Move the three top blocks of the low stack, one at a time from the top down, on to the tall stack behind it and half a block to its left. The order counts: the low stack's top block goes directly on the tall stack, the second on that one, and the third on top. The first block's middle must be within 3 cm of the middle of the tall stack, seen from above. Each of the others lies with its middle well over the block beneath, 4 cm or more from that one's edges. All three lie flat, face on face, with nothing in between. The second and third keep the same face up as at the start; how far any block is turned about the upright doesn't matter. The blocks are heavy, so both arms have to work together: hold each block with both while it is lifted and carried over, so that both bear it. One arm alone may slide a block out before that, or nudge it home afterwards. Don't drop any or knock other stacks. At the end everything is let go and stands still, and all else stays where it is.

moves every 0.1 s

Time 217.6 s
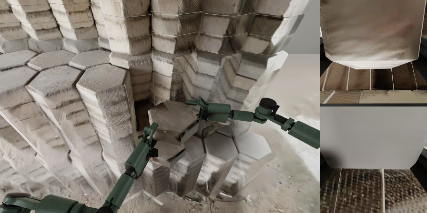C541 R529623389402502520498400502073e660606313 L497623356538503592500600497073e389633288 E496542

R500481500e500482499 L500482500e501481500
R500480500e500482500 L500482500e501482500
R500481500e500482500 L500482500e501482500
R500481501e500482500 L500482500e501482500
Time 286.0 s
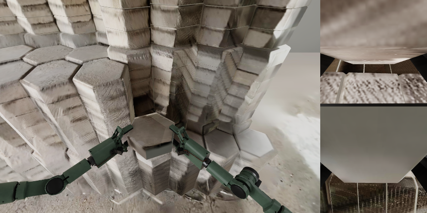C541 R509638364435503576500400504073e623641250 L469638364569504572499600496073e339618279 E496542

R500482500e500482501 L500477500e500482500
R500482500e501481500 L500477501e500482501
R500482500e500481500 L500477501e500481501
R500483500e500482500 L500477501e500482501
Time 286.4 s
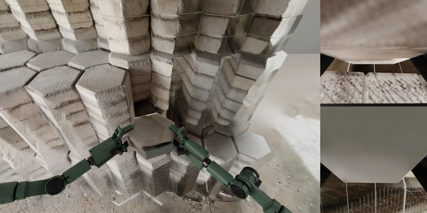C541 R511638365434503575500400504073e627641252 L471638365569504573499600496073e341618278 E496542

R500482500e500482500 L500477501e500482501
R500482500e500482500 L500477500e500482500
R500482500e500482500 L500477501e500482500
R500482500e500482500 L500477501e500482501
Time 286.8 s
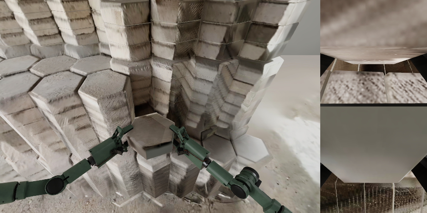C542 R509638362435503576500400504073e622642246 L469638362570504571499600496073e338618278 E496542

R500482500e501482500 L500477501e500482501
R500482500e500482500 L500477501e500482501
R500483500e500482500 L500477500e500481501
R500483500e501482500 L500477500e500482501
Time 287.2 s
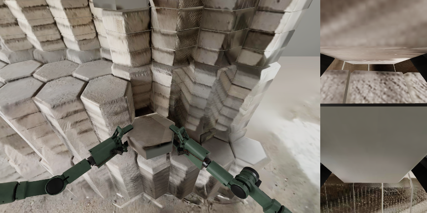C542 R506639363434503575500400504073e621642249 L466639363569504572499600496073e336619277 E496542

R500482500e501482500 L500477501e500482500
R500482500e500482500 L500477501e500482500
R500482500e500482500 L500477501e500481501
R500482500e500482500 L500477501e500481501
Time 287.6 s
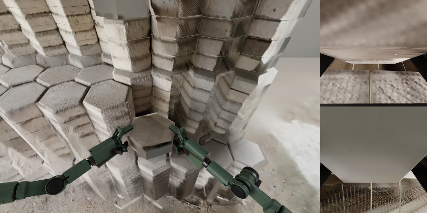C542 R511639367434503575500400504073e627643253 L471639366569504572499600496073e341619280 E496542

R500482500e500482500 L500477500e500482500
R500482500e500482500 L500477500e500482500
R500482499e501482500 L500477501e500481501
R500482500e500482500 L500477501e500481501
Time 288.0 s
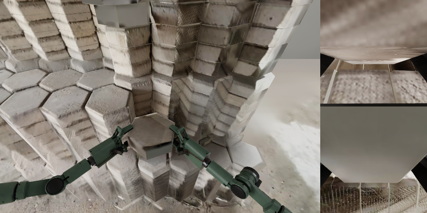C541 R510640361435503576500400504073e624644246 L470641361569504572499600496073e339620276 E496542

R500483500e500482500 L500477501e500482500
R500482500e500482500 L500477501e500482500
R500482500e500482500 L500477500e500481501
R500482499e500482500 L500477500e500481501
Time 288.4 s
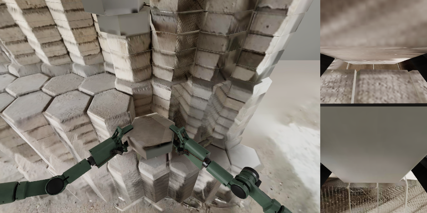C542 R512640364434503575500400504073e627644250 L472640363569504572499600496073e342620277 E496542

R500482500e500482500 L500477501e500482501
R500482500e500482501 L500476501e500482501
R500482500e500482500 L500477501e500482500
R500482500e500482500 L500477501e500482501
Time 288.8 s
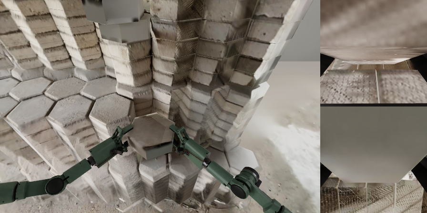C541 R511639369434503575500400504073e626642255 L471639369569504572499600496073e341619283 E496542

R500482500e500482500 L500477501e500481501
R499482500e500482501 L500477501e500482500
R500482500e500482500 L499477501e500482500
R500482500e500482500 L500477500e500482501
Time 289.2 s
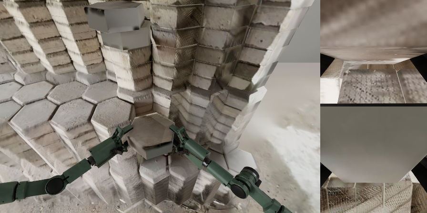C541 R504637367435503576500400504073e619641253 L464637367570504572499600496073e334617282 E496542

R500482499e500482500 L500477500e500481501
R500483500e500482500 L500477501e500481501
R500482500e500482501 L500477501e500482501
R500482500e500482500 L500477501e500482500
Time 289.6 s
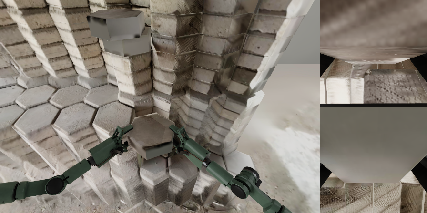C541 R510638365434503575500400504073e625641251 L470638365569504572499600496073e340618279 E496542

R500483500e500482500 L500477501e500482501
R500482500e500482500 L500477501e500481501
R500482500e500482500 L500477501e500482501
R500488500e500488500 L500482500e500488500
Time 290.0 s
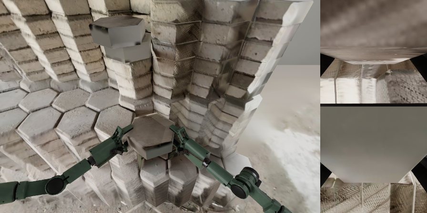C542 R508640364436503576500400504073e621644248 L468640365570504571499600496073e336620281 E496542

R500496500e500495500 L500490500e500495500
Re500497500 L500494501e500497501
Re500497500 L500494501e500498501
Re500497500 L500494501e501498500
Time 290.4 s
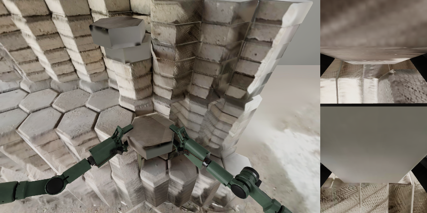C542 R511643360435503576500400504073e625647245 L471643360570504572499600496073e340623275 E496542

Re500497500 L500494501e500498500
L500494501
L499494500
L500494500
L500494501
L500494501
L500494501
L500494501
L500494501
L500494501
L500494500
L500494500
L500494501
L500494501
R500493500 L500488501
R500486499 L500481501
R500484500 L500479500502501500490
R499485500500499500490 L500480500
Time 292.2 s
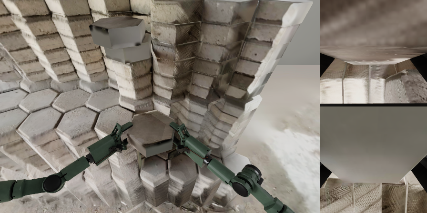C542 R511638360435503576500400504073e625647245 L471638360570504571499600496073e340622275 E496542

R499486500 L500481501
R500489500 L500485501
R499490499500499501490 L499485500
R498487499 L499482500501501500490
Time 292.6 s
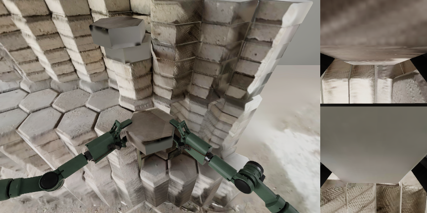C542 R511633360434503575500400504073e625647247 L471633360571504571499600496073e338621275 E496542

R498485500500498500490 L499480501
R498485500e503499511 L498480501502501500490
R497485499500498500490 L498481501
R498490499 L499486501
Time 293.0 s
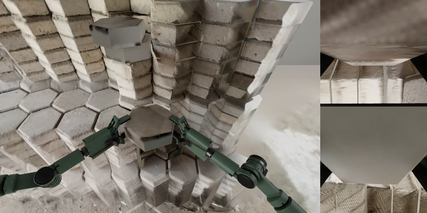C542 R510627360432503573499400503073e626647251 L471627360572503570499600497073e336618277 E496542

R497490500499499501490 L498486501501501500490
R494488499499498501490 L495483501
R493486499499497501490 L494482502
R493486499499497501490 L494482502501501499490
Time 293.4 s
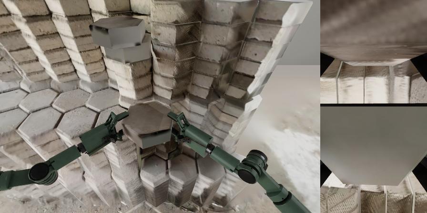C542 R508623360430504571498400503074e626647255 L469623360572503569498600497073e334615278 E496542

R493487498499497501490 L494482502
R496491499499498502490 L496487501
R495491499499497502490 L495488501
R491488498498496502490 L493485502500501500490
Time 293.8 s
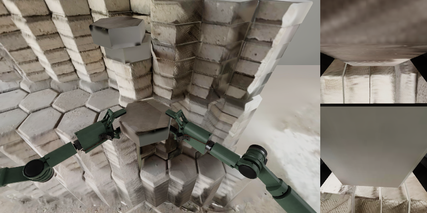C542 R506620360427504568497400502074e627646260 L467619361573503568497600498073e331612278 E496542

R491487498498497502490e495499512 L492483503
R491486498499497502490e495499511 L492483503501501499490e493494496
R491486498499496502490 L492484502e494495494
R493490498498497502490 L494487501
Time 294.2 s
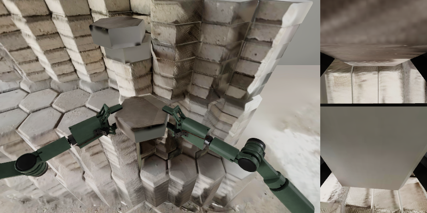C542 R503615360424503565496400501074e626646267 L464614361574503567496600499073e328609278 E496542

R493490498498497502490 L494487502
R491487497498496502490 L493485503499501498490
R491486497498496502490 L492483502
R491485497497497503490e493498511 L492483502
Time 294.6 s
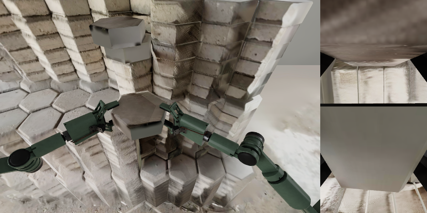C542 R500611360422504562496400501074e626645273 L461610362575503566496600500073e325605278 E496542

R490485498497497503490e491498511 L492484502
R493489498498497502490 L494487502499501498490
R493488497498497502490 L494486502
R492487497497497503490 L493484502
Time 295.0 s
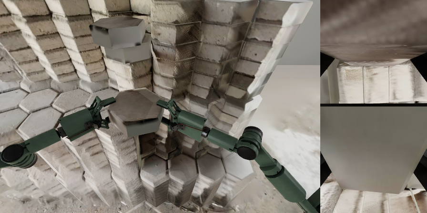C542 R497607360420504559495400501074e624644277 L458606362576503565495600500073e322601278 E496542

R492485497497497503490e490499508 L493483503
R491484497497497503490e488499508 L493483503499500497490e495493498
R491485497497497503490 L493483502498501497490e495493496
R493488496497498503490 L495487502498500497490
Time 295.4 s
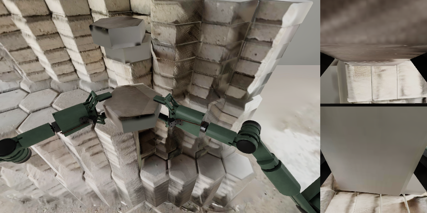C542 R494603360418504557495400500074e620643282 L456601363577503564495600502073e320598277 E496542

R494488496496498503490 L495487502498500497490
R493486496496498503490 L494484502498500497490
R492484496497498503490 L494482502498500497490
R492483497497498503490 L494482502498500497490
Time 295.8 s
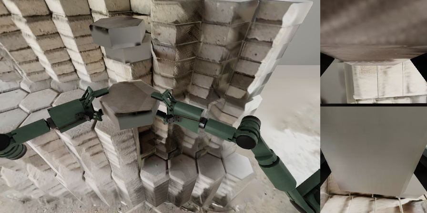C542 R492598360417504556494400500074e617643285 L454596364577503564495600502073e318594278 E496542

R492483496497498503490 L493482502498500497490
R493487496496499503490 L495486502498500497490
R494488496496499503490 L496487502497500497490
R493485496496499503490 L495484502497500497490
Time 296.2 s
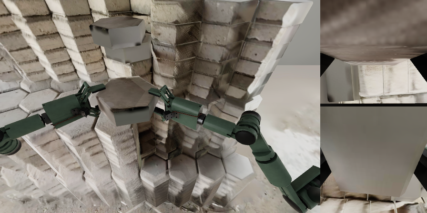C542 R490594360417505556494400500074e612642288 L452592364577503563494600502073e316590278 E496542

R493483496497499503490 L495482502498500497490
R493483496497499503490 L495482501498501497490
R492483496497499503490 L495482502497501497490
R494487496497499503490 L496486501497500497490
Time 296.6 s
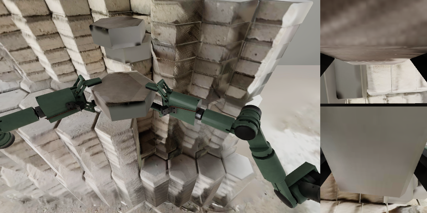C542 R488588360417505556495400500074e607641292 L450586365578503563494600502073e314585278 E496542

R495487496497499503490 L496486501498500496490
R493485496497499503490e483498502 L496484501497500496490
R493483496497499503490e480498502 L495483501497500497490e495485502
R493483495496499503490 L495482502497500497490
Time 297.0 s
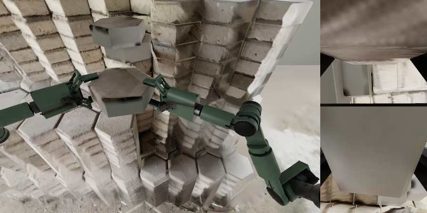C542 R486583360417505556494400500074e601641293 L448581366578503562494600503073e312581278 E496542

R493483495496499503490 L495482502497500496490
R494486496497499503490 L496486501498500496490
R494487496497499503490 L497486501497500497490
R493485495496499504490 L496484502497500497490e496484501
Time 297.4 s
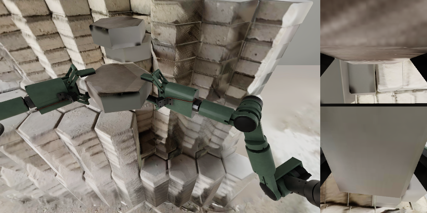C542 R485579360418505557494400500074e595639296 L446577366579503562494600503073e311577278 E496542

R492482495497499503490 L495481501498500497490
R492483495497499503490 L495482501497500497490
R493483495497498504490 L495482502497500497490
R494487495496498503490 L497486501497500496490
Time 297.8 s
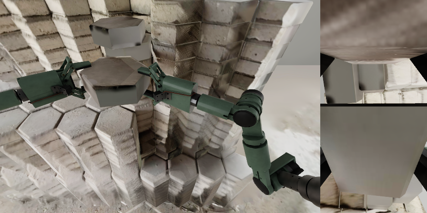C542 R483573360418504557495400500074e590636300 L445571366579503561494600503073e309571277 E496542

R494487495496499503490e486494504 L496487501497500496490
R493484495497499503490e485493505 L495485502497500497490
R492482495497499503490 L495482501497500497490
R492482495497499503490 L495481501497500497490
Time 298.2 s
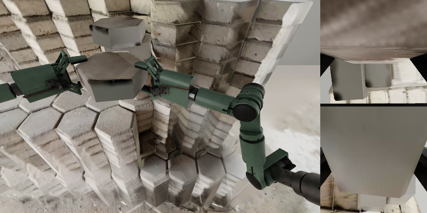C542 R481568360418505557494400500074e584633303 L443566367579503561494600503073e308568277 E496542

R492483494497499503490 L495483502497500497490
R494487494497499503490 L497486501497500496490
R494487495497498503490e496491511 L497486501497500496490
R493484495497498504490e496488514 L495485501497500497490
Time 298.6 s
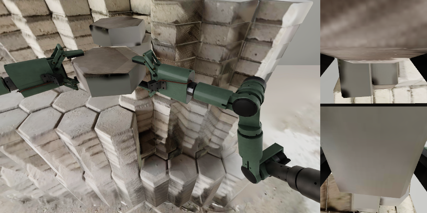C542 R479564360418504558495400500074e580630307 L441561367579503561494600503073e307565276 E496542

R492482494497499504490 L495483501497500497490
R492483495496499503490 L495482501497500496490
R492483495496499503490 L495482502497500496490
R493486495497498503490e496489512 L497487501497500497490
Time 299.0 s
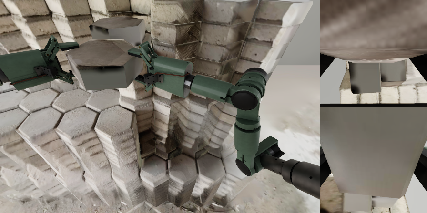C542 R477558360419504558494400500074e576625311 L439556368580502560495600503073e307562275 E496542

R493487495497498503490e498488512 L497486501497500497490
R493484494496499503490 L496484501497500497490
R492482494497499503490 L495483501497500497490
R492483494497499504490 L495483501497500497490
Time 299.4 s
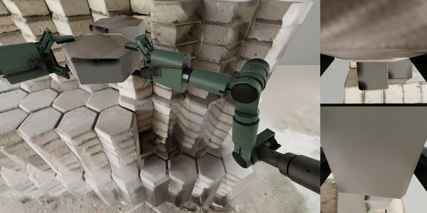C542 R475553359419505559495400500074e573621315 L437551369580503560494600503073e306559274 E496542

R492483495497499504490 L495483501497500497490
R493486495497498503490e496489509 L497486501497500496490
R493486494497498503490e496488510 L497486501497500496490
R493484494497499503490 L496484500497500497490
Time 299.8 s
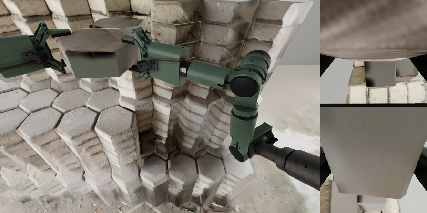C542 R474549359419505559494400500074e570616318 L436546369580503560494600503073e306557273 E496542

R492482495497499504490 L495483500497500497490
R492482495497498504490 L495482501497501496490e500498500
R492483494497498503490 L496483501497501496490e500499500
R494487495496499503490 L497487500497500497490
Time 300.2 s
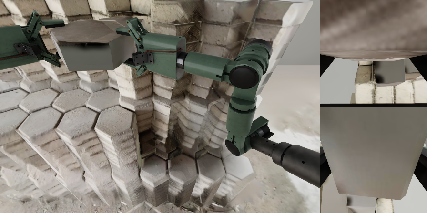C542 R472543359419504559494400500074e566611321 L434541370581502559495600503073e305555273 E496542

R494486495496499504490 L497486500497500497490
R492484495497499504490 L496483501497500497490
R492482495497499503490 L496482501497500497490
R492482495497499503490 L496482501497500497490e500499501
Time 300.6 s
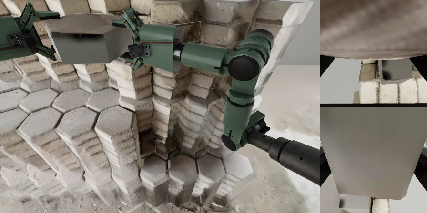C542 R470538359420505559495400501074e562607322 L432536370581503559494600503073e305552273 E496542

R492482495497498504490 L495482501497500497490e500501502
R494487495497498504490 L497487501498500497490
R494486496498499503490 L498488502498501496490
R492484498497499503490 L497485505497501496490
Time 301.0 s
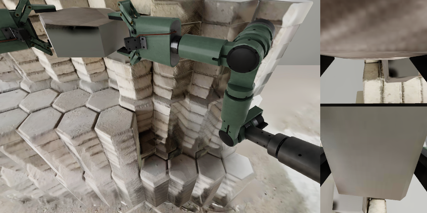C542 R468534360420505560494400501074e559603324 L431532372581503558495600503073e306553274 E496542

R492482499497499504490 L496484506497500497490e501493504
R492482499498500504490 L496483505497500497490e501492504
R494486497498499504490 L498487502497500497490
R495488499498499504490 L499489505498501497490
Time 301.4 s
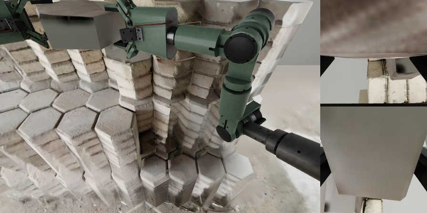C542 R467531361421505561495400501074e556599324 L430528374581503558494600503073e306552276 E496542

R494487503498500504490 L499489510497501496490
R494486505498500504490 L500489512497501497490
R494486503498500504490 L500489511497501497490
R495489504498500504490 L500491511497500496490
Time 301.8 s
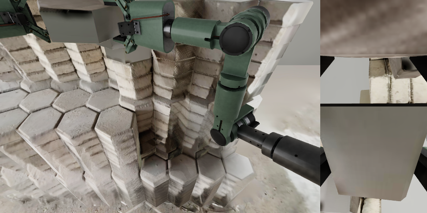C542 R466528365422505563495400502074e551598321 L429526379582503557494600503073e308553281 E496542

R496492506498500504490 L501493512497500496490
R496492506498500504490 L501495512497501497490
R497491506499500504490 L501494512498501497490
R497491506499500504490 L501494512498501497490
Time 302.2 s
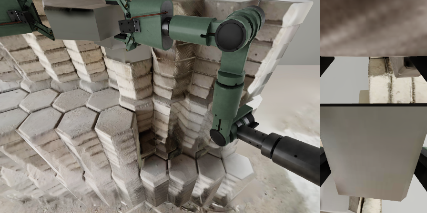C542 R466528369424506564494400502074e550598321 L430526385583503556494600503073e311555286 E496542

R496491507499500504490 L502495512497501497490
R497493507498500504490 L502495513497500497490
R497493507498501504490 L502494513497500497490
R497493507499501504490 L502495512497501497490
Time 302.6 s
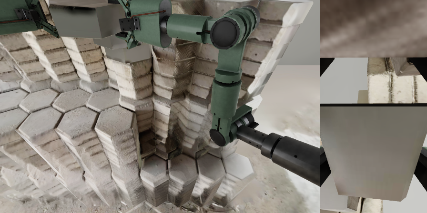C542 R466529374425506566495400503074e550598320 L430526391583504556494600502073e314557291 E496542

R497493507499500504490e505499504 L501495512498501497490
R497492504499500504490e505498504 L502495508498501497490
R497493504499500504490 L502495509497500497490
R496493506499500504490 L501495511497500497490
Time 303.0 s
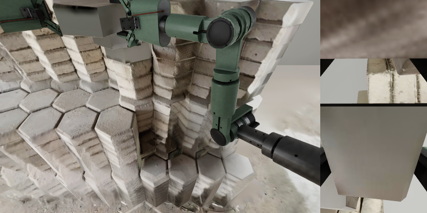C542 R466529378427506568495400503074e551598321 L431526396583503555494600503073e316558295 E496542

R497493508499500504490 L502495512497501497490
R497493507499500504490 L502495513497501496490
R497492507499501504490 L502495512497501496490
R497493504499500504490 L502495508497501497490
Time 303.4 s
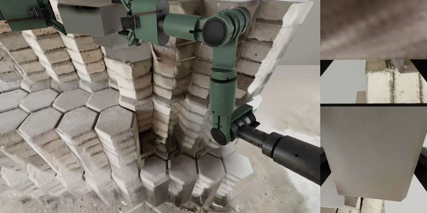C542 R467529383428506570495400503074e551598321 L431527401584503554494600503073e320560300 E496542

R497493504499500504490 L502495508497500497490
R497492507499500504490 L502495511497500497490
R496493508499500504490 L502495513497501497490
R497493507499501504490 L502495513497501497490
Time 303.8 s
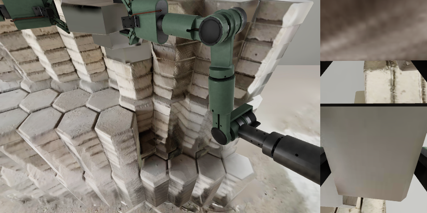C542 R467530387430506571495400503074e552598322 L432527407584504554494600503073e323561304 E496542

R497492507499501504490 L502494512497501496490
R496493504499500504490 L502494508497501496490
R497493504499500504490 L502495508497501497490
R497492507499500504490 L502495511497501497490
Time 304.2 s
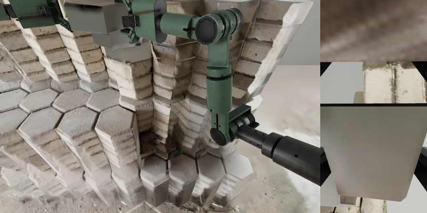C542 R467530391432506573495400503074e551598321 L432528412585503553494600503073e326561307 E496542

R497493507499500504490 L502495511497500497490
R497494505499500504490 L502495510497500497490
R496493505499500504490 L502495509497501497490
R496493504499500504490 L502494508497501497490
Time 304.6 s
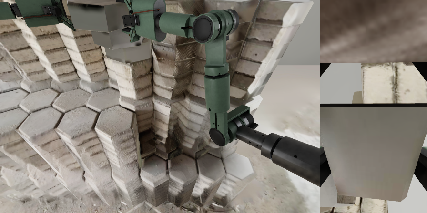C542 R467530395433506574495400503074e549598320 L433528416585503553494600503073e330562311 E496542

R497493502499500504490 L502494506497501497490
R497493502499500503490 L501494505497500496490
R496494502499500503490 L501495505497500496490
R496494501499499504490e502499502 L501495505497501497490
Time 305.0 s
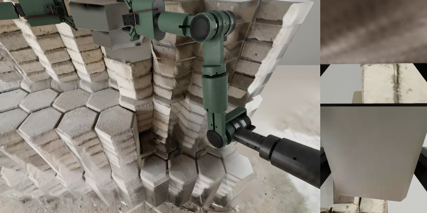C542 R467531397434506575495400503074e547598318 L433528419585503552494600504073e332562313 E496542

R497494501499499504490e504499503 L502494504496501497490
R497493501499500504490 L502494503496500497490
R497493500499500504490 L501494503497500497490
R496494500499499503490 L501494503497501496490
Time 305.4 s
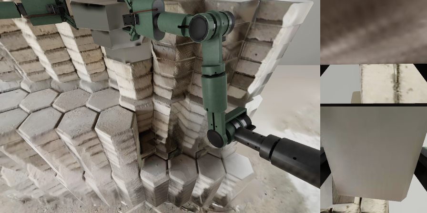C542 R467531399435506576495400503074e547598319 L434528421585503552494600504073e333562314 E496542

R497493500499499503490 L501495503496501497490
R497494499499499504490e502499502 L501494503496500497490
R496495500499499504490e504499503 L502494503497500497490
R497494501499500503490 L501495503497500497490
